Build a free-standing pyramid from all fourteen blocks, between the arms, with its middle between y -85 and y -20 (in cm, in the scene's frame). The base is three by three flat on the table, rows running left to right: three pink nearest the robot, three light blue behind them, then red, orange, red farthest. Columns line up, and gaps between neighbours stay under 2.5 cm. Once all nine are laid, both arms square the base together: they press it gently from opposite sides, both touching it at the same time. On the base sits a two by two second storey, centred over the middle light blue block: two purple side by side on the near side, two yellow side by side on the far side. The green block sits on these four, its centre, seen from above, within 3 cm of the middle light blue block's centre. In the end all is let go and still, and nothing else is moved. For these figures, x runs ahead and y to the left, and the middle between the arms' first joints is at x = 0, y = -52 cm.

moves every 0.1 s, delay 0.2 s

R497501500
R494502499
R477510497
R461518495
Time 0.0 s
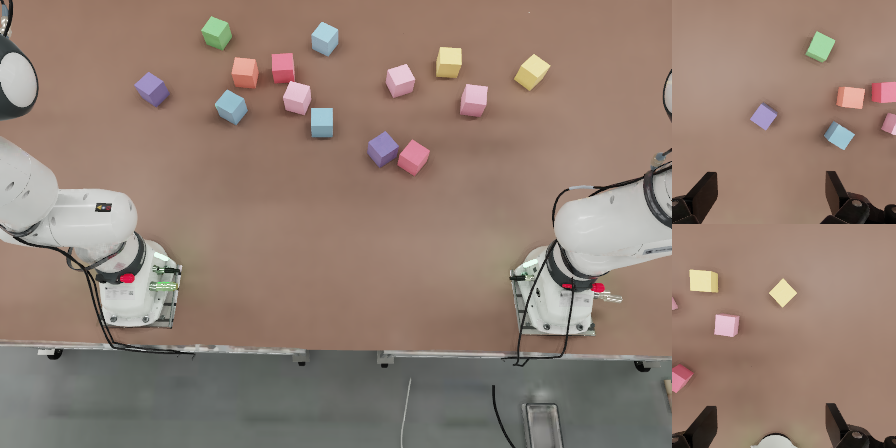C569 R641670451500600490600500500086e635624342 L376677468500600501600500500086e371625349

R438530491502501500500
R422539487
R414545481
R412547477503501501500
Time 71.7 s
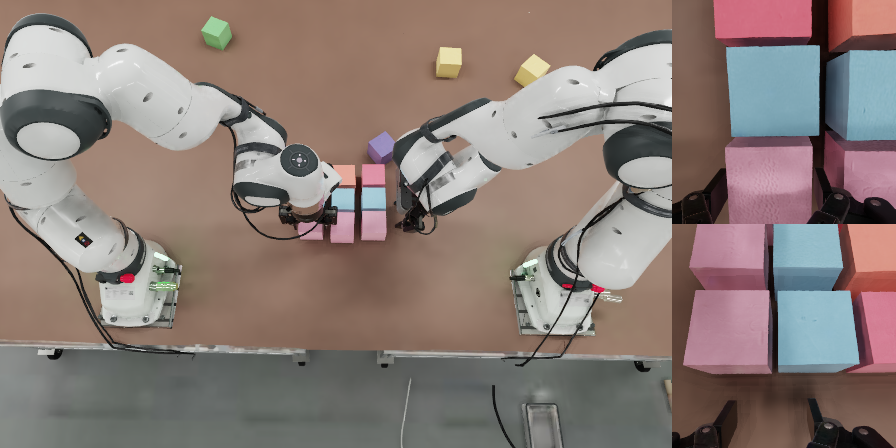C569 R538786365460591501501499600058e603630340 L482783355501600500600499498069e402632351

R494505499 L499458500
R494505500 L498436501
R495505500 L494436506503506500500
R495505500 L492445508506511499500
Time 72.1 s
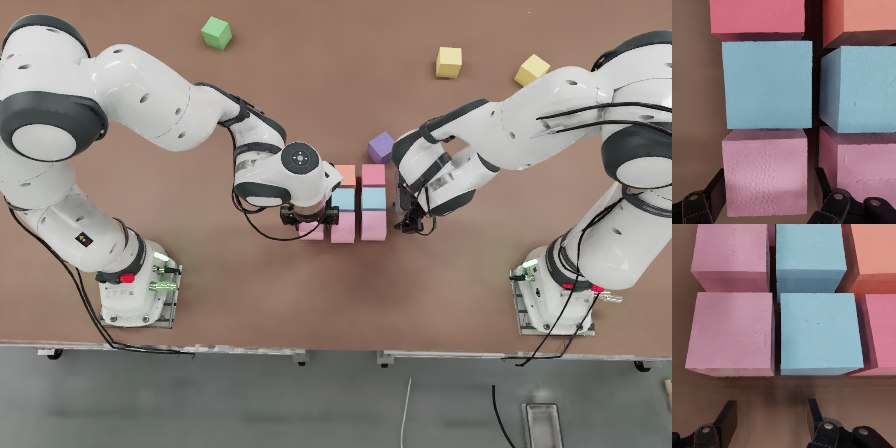C569 R538786364459591501501500600058e602630340 L483780354501600498600499499069e400631348

R495505500 L487464508508522497490
R495505500 L482482507508531495490
R495505500 L478492507508538493490
R495505500 L478495508508542491500
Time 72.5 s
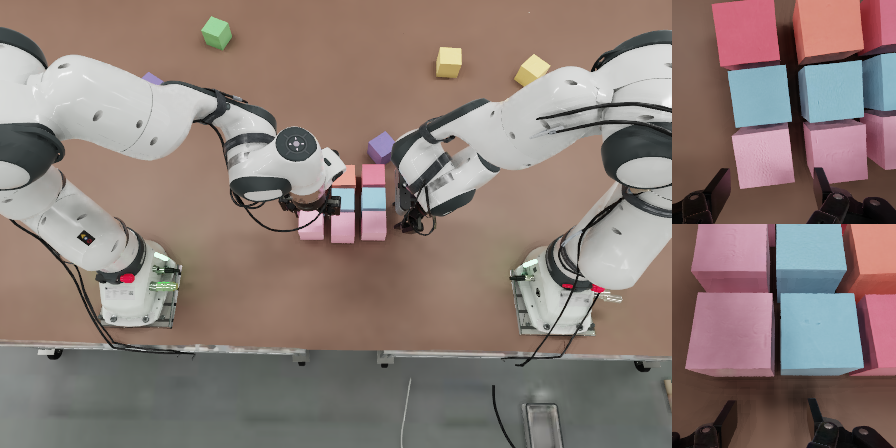C569 R538786364459591501501499600058e602631340 L484766356504600503599497484064e391626337

R496506500 L476495511510544490500
R498505500 L476492512511545490500
R499504500e496502497 L477495511512545490500
R500502501 L477498510513546489500
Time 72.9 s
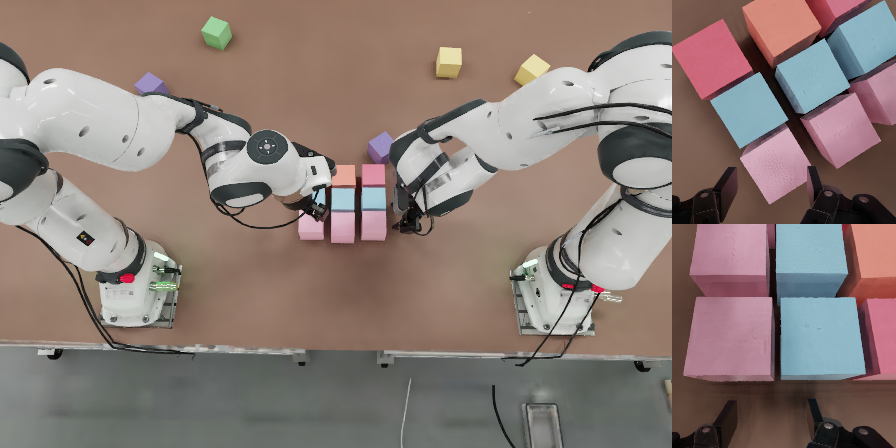C569 R537787364459591501501500600058e601631340 L480767359515599506582491444059e387625333

L478505508512546489500
R499501498 L478513507512547489500
R499501498 L479519506512547490500e522505510
L480526506512550490500e531507513
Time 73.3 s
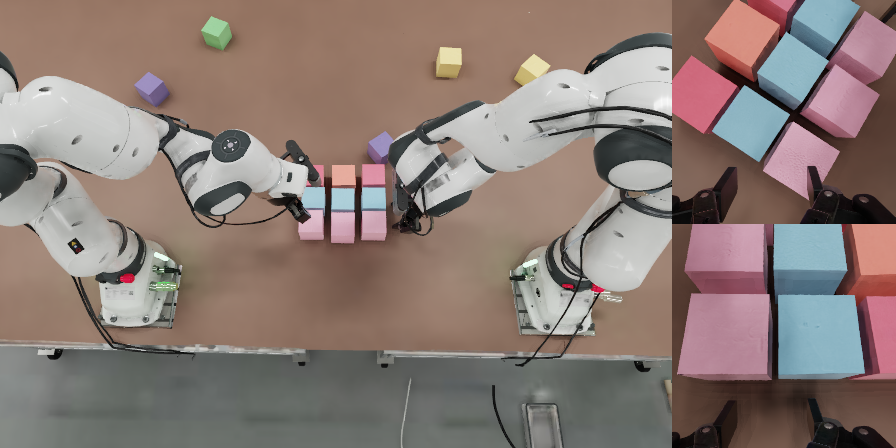C569 R537788365460592501500499600058e600631340 L475768362528596506550491414059e384624332

L481533505512546491500e539509515
L484539504511544491500e545511518
L489545501510538492500e554514520
L493551496508533493500e560517521
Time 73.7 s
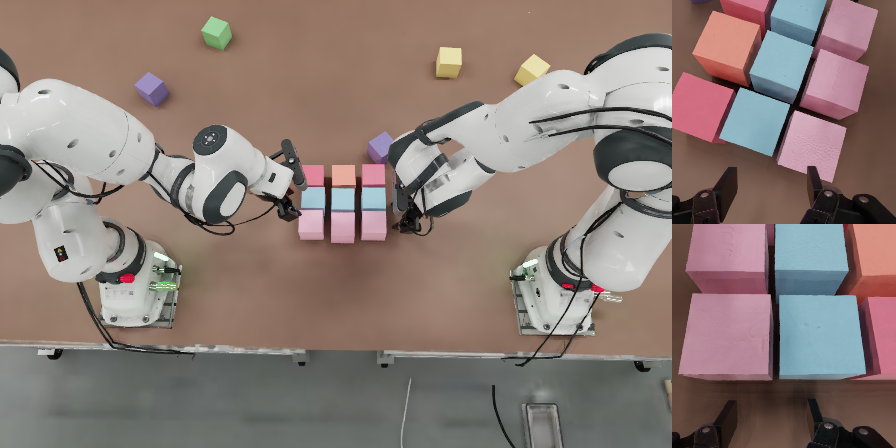C569 R537788364460592501500499600058e600631339 L471769365534594504530493405059e384624333

L498554492507528494500e564520521
L503556488506523494500e565522519
L508550487505518494500e560522516
L512544489504514495500e554520512
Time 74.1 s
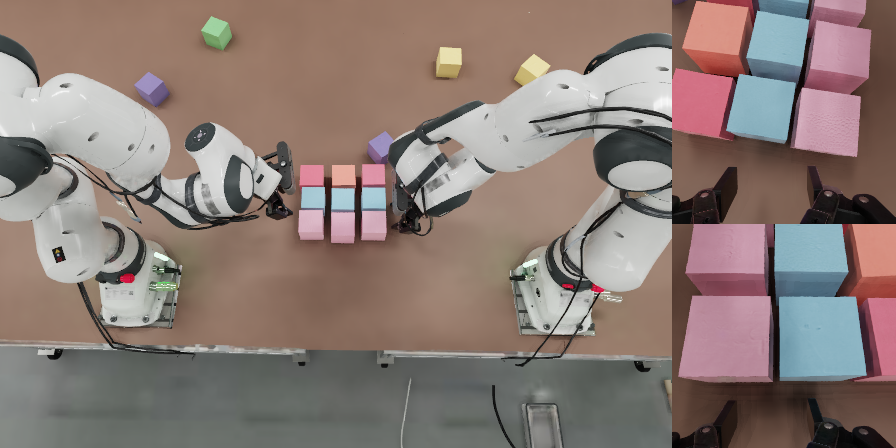C569 R536788364459591501501499600058e600631339 L467775368536593501513496401059e390626335

L515533492504510495500e544517508
L517523496503507496500e533513504
L518512498502504497500
L517503499501501496500
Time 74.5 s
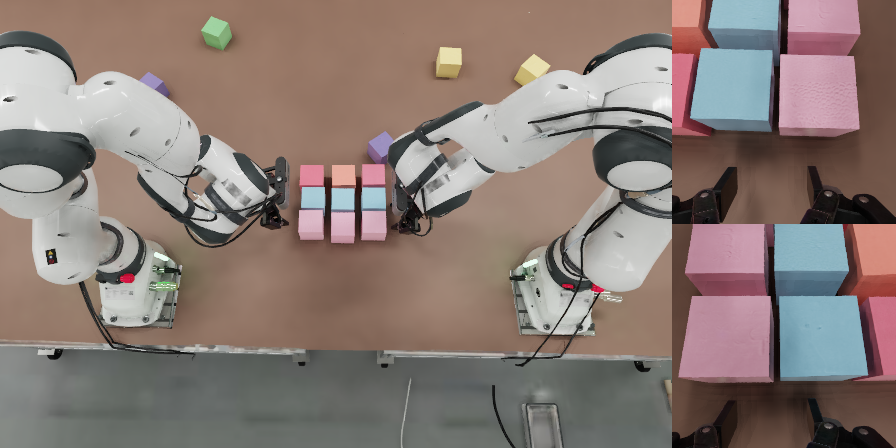C569 R536788364460591500501500600058e600631340 L465786365538593499501499400059e401629339

L515497497500500495500
L514495497500500495500
L513495497500500496500
L513495496500501496500
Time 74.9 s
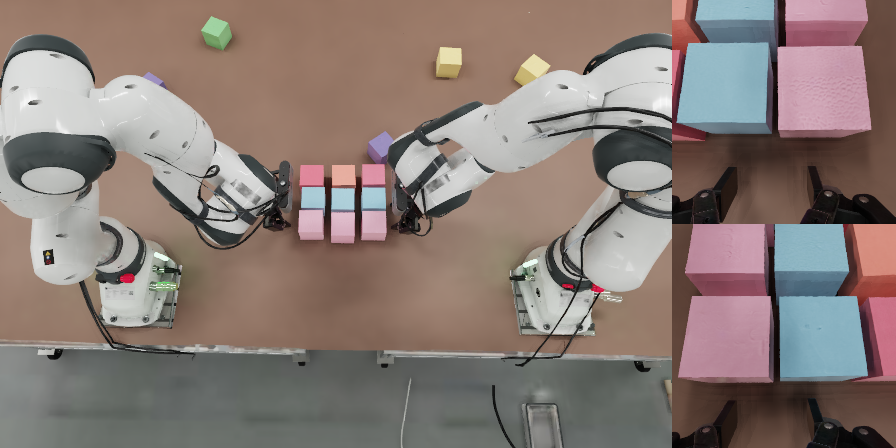C569 R536788364460591500501500600058e600631340 L466789366537593500500500400059e405631339

L513495496500501496500
L513495496500501496500
L513495496500501496500
L513495496500501496500
L511496496499500496500
L507497498499500497500
L503498499
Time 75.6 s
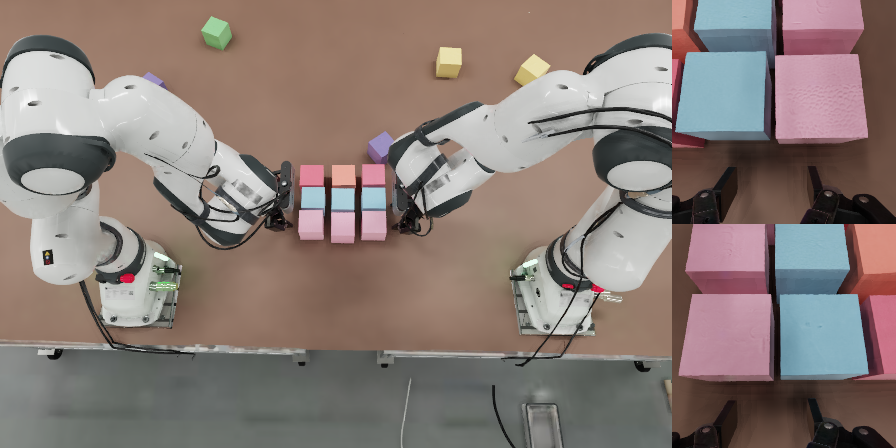C569 R537788364460592500501500600058e600631340 L468788365539592500499500400059e405631339

hold
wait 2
R497499500 L504499500
R493499501 L507498501
R488499501 L511499501
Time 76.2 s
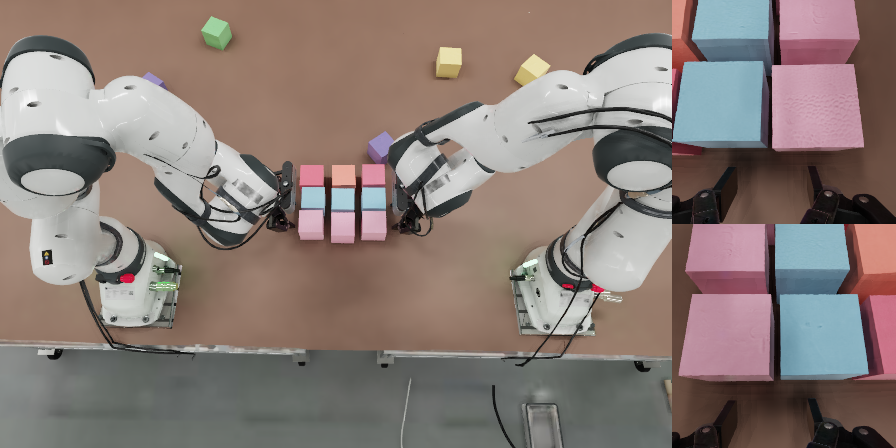C569 R537788364460592500501500600058e600631340 L469788365540592499499500400059e405631339

R483499501 L514499501
R480499500 L516501501
R479501500 L516503500
R480502500 L515505499
